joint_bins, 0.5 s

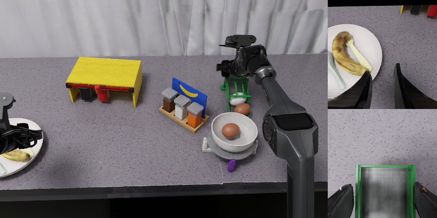R joints 6 127 -122 -6 49 11, 596 -248 93, 66 -2 -75, -4 -100 0, 66. L joints 23 44 -51 -15 55 19, 231 338 185, 74 11 -66, 14 -99 0, 30. Camera -251 0 726, 72 0 -69, 0 -100 0

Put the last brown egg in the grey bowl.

128 123 117 129 144 126 168 128 128 128 128 128 128 78
